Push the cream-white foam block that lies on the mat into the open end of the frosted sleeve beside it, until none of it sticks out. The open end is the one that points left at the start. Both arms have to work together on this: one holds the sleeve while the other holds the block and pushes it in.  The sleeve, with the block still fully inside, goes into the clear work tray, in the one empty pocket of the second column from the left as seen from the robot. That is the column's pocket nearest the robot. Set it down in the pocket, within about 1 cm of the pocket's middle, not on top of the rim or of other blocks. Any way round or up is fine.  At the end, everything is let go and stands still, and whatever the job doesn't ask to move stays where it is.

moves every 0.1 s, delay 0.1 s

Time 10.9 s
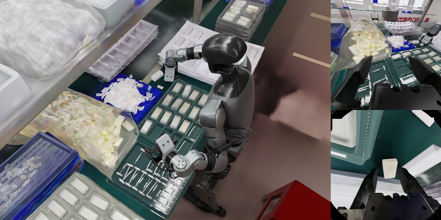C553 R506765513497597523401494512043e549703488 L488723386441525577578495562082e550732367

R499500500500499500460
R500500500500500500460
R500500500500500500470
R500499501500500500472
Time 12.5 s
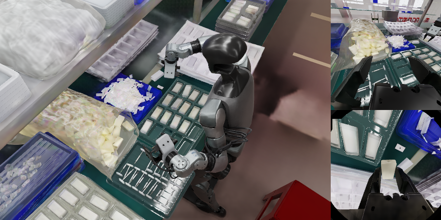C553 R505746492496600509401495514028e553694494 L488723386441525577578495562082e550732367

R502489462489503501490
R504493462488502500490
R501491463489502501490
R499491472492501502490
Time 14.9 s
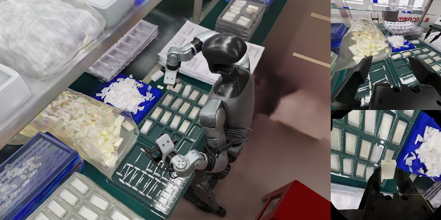C553 R506738467493599485402496520028e549687491 L488723386441525577578495562082e550732367

hold
L499501502e499501501
L498505506502502499500e498503503
L496510514503504498500e496505507
L495516523505507498500e494508512
L494520533506510497500e493510516
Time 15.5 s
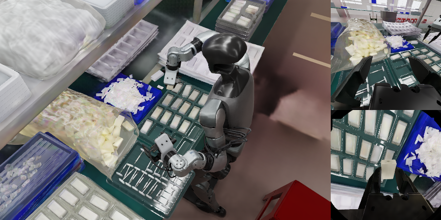C553 R506738467493599485402496520028e549687491 L487725390445524580581492558082e549733369

L494523543506513497500e491511519
L496523553506516498500e489511521
L500522562506519499500e489511525
L505518570506521500500e488510527
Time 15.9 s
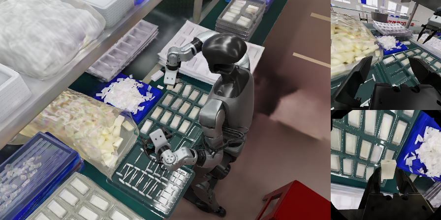C553 R506738467493599485402496520028e549687491 L485733406459518590589486543082e546737377

L511513575505524502500e488509528
L518508578504525504500e488507529
L524502578503526507500e489505529
L529497575503526508500e490503528
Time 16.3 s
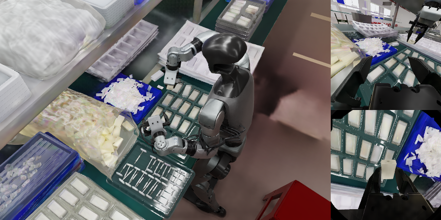C553 R506738467493599485402496520028e549687491 L489736431484512598598487517082e542740386

L532493569503525510500e490502526
L534491561503523510500e492500523
L532490550503520510500e494500520
L527490538502516509500e495499516
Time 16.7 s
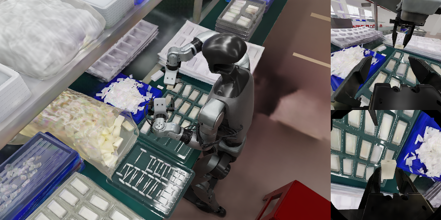C553 R506738467493599485402496520028e549687491 L499735451510509599600498491082e539740393

L520492525502511506500e497499511
L512494514502506504500e499500506
L506495508502503502500
L504495505502502501500
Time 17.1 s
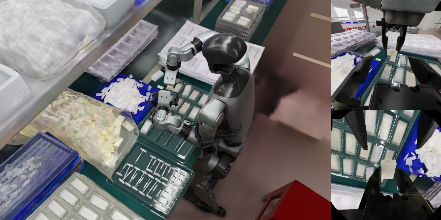C553 R506738467493599485402496520028e549687491 L503734457517509598598502483082e538740396

L503495505
L503494505
L503494505
L502496503
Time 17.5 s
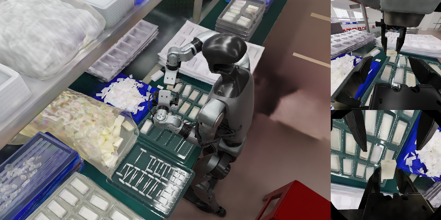C553 R506738467493599485402496520028e549687491 L504733457518509598598502482082e538740396

L502497502
L501498501
hold
hold
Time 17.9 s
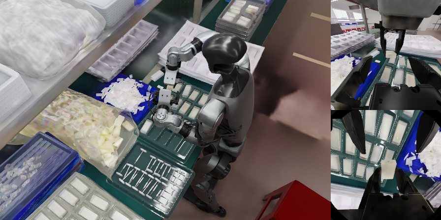C553 R506738467493599485402496520028e549687491 L504733458518508598598503481082e538740397

hold
L501501502499500501462
L501502504499500501462
L502503506498500501474
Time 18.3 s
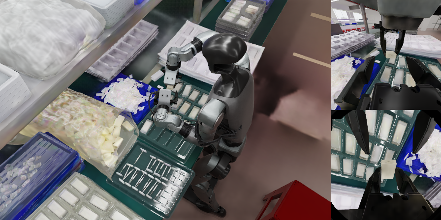C553 R506738467493599485402496520028e549687491 L504733458518509598598503481051e538740396

L501503506498500501493e495500492
L502505505e494500490
L503504505
L503503504499501498500
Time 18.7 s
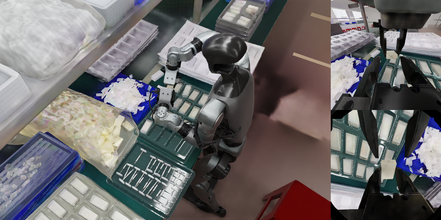C553 R506738467493599485402496520028e549687491 L505733460518510598598505481044e536740395

L502503503
L501504503
L501504504498500500500
L501505504
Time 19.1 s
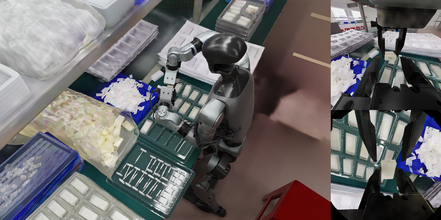C553 R506738467493599485402496520028e549687491 L505734462519511597598504480044e536740395

L501504505497499500500e496500496
L501505505e496500496
L502504504
L502501503500501500500
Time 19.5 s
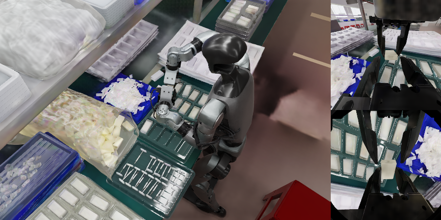C553 R506738467493599485402496520028e549687491 L506735463518514597598504481044e535740394

L500502501
hold
L500501500499500500460
L500501500499500500460
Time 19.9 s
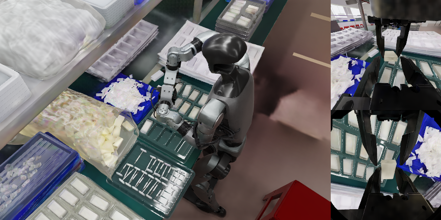C553 R506738467493599485402496520028e549687491 L506735464519514597598504480031e535740394

L500501500499500500469
L500500500500500500472
L500500500500500500472
L500500500500500500472
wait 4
R500499500500500501519
R499499500500500501519
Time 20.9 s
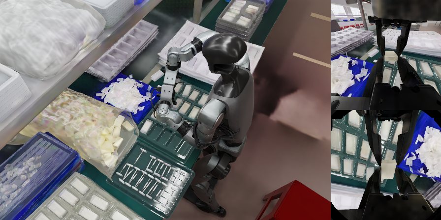C553 R506739467493599485402496520029e549687491 L506736464519514597598504481028e535740394

R500499500500500500517
hold
hold
hold
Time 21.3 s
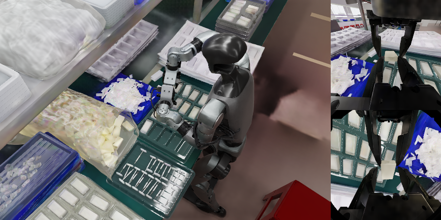C553 R506738466493599485402496520046e550687492 L506736464519514597598504481028e535740394

hold
R500489513502503503500
R500479524503505506500
R497483534505510510500
R494493536507512512500
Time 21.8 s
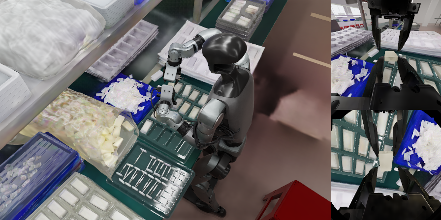C553 R506734474487598488404490526046e553685494 L506736464519514597598504481028e535740394

R491501539508515515460
R490502543510516516460
R490502543510516516467
R489501543510515516487
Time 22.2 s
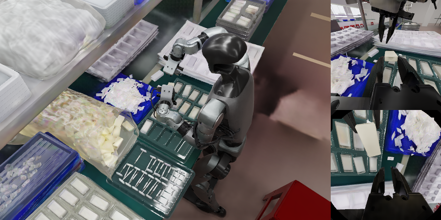C553 R503735487470595501414472542000e559686497 L506736464519514597598504481028e535740394

R490500544510516516500
R490499545510516516500
R489500546510517516500
R489501547511517517500
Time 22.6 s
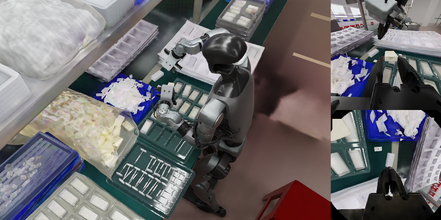C553 R500737500455588517429454553000e562690498 L506736464519514597598504481028e535740394

R486510540509513513500
R482518530506507508500
R481520521503503505500
R484520518503501503500
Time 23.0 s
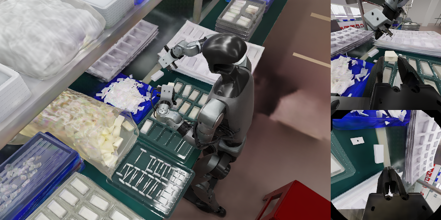C553 R495742512449581529442443558000e561696497 L506736464519514597598504481028e535740394

R488520513
R489518509
R492515508
R494512506
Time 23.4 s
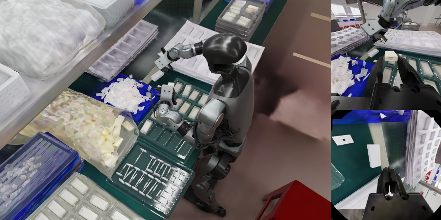C553 R491748515448580529443442558000e558699495 L506736464519514597598504481028e535740394

R496510505
R496510504
R496509503
R496509503
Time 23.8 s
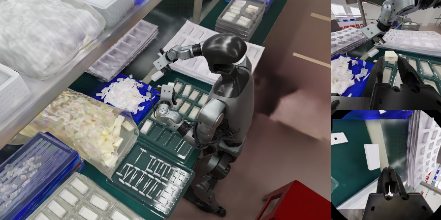C553 R489751517448580530444441558000e556701493 L506736464519514597598504481028e535740394

R497509503
R497507501
R499504500
R500502500
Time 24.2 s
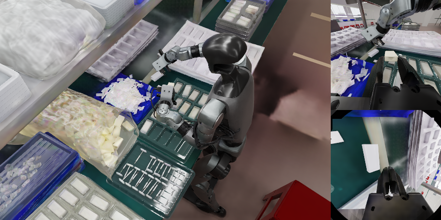C553 R488753518448580530444441558000e554702492 L506736464519514597598504481028e535740394

R500502499
hold
hold
hold
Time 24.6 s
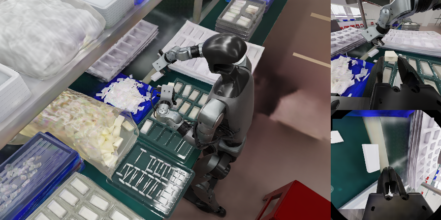C553 R488753518448580530443441557000e554702492 L506736464519514597598504481028e535740394

hold
hold
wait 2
R493513502501500501500
R487526505502499502500
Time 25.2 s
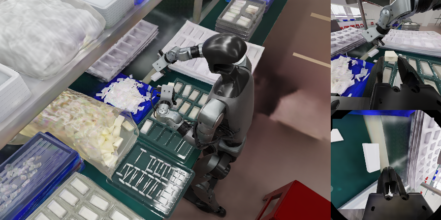C553 R488754517447579530443440556000e553703490 L506736464519514597598504481028e535740394

R488528507
R496520514503502501500
R500508512
R501502507
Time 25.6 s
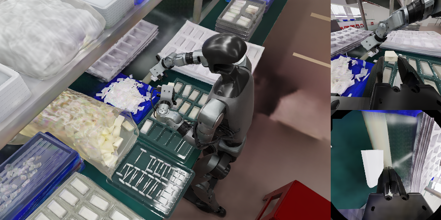C553 R484763518445578531444438555000e548707485 L506736464519514597598504481028e535740394

R506500499497500496500
R508500493494499494500
R512500490492500492500
R513500490492501491500
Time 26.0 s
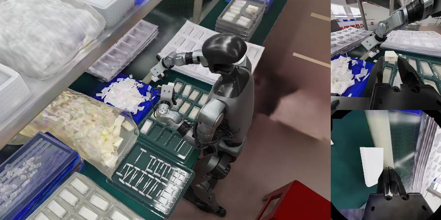C553 R486763517450582528440444557000e548707485 L506736464519514597598504481028e535740394

R514501490491501491500
R515501490491501491500
R515501489491501491500
R515501489491501491500
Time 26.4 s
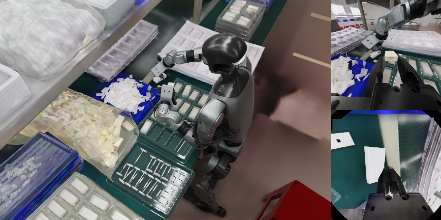C553 R490763513458589520435456562000e549705487 L506736464519514597598504481028e535740394

R510490493489504492500
R505479498487508493500
R505480498488509495540
R508489496490509496540
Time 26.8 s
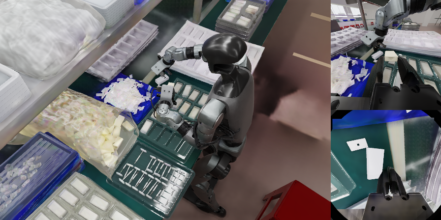C553 R492759511467594511436469570009e548702488 L506736464519514597598504481028e535740394

R508496489492506497537
R505497494495505498517
R504496497496505499506
R505497497495505499500
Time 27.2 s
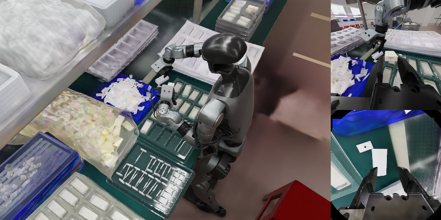C553 R494759508471595506438476575046e548701489 L506736464519514597598504481028e535740394

R504496494494504499500
R505496494494505499500
R505497496495504499500
R503497498497503500500
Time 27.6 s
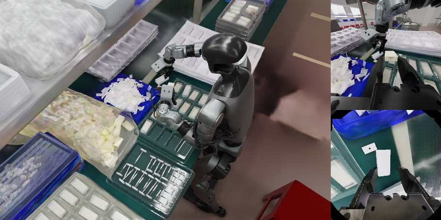C553 R496758506472596502441481578046e549701489 L506736464519514597598504481028e535740394

R502498501
R502498502
R502498503
R502498503
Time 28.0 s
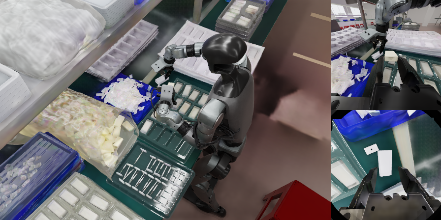C553 R496758506473596502441482579046e549700489 L506736464519514597598504481028e535740394

R501499501
hold
hold
hold
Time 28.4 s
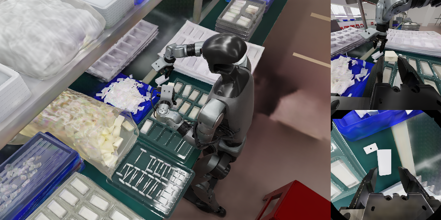C553 R496758506472596501442482579046e549700490 L506736464519514597598504481028e535740394

R500499495499498499500
R500499489498495498500
R500499491499496499500
R500499496
R497505499
